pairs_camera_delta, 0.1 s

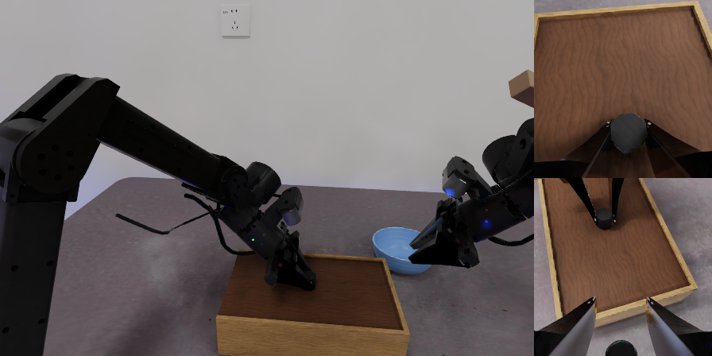R 229 111 555, -65 55 52, 40 -34 85, 39. L 68 173 623, 70 70 17, -15 37 -92, 24. Camera 478, 0 -93 -38

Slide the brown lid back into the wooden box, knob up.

R: position x=+0 y=+0 z=+0 grip=+1 | L: position x=+0 y=+0 z=+0 grip=-13
